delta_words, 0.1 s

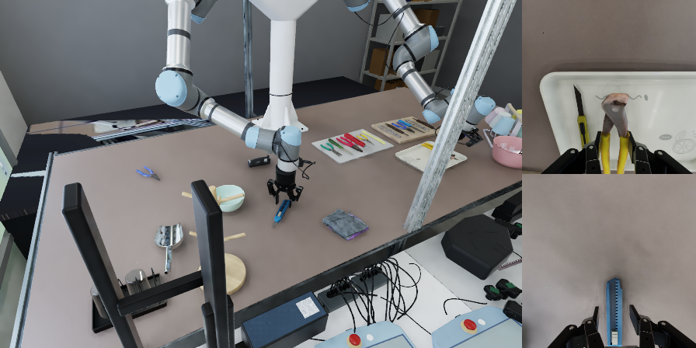R 93 761 914, 0 100 0, 92 0 -38, 53. L 914 749 1317, -17 94 30, -87 0 -49, 43. Camera 789, 0 56 83, 100 0 0

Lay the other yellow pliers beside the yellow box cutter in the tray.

R right 1 down 9 away 2 tipaway 0 close 1 L down 16 tipaway 0 close 40
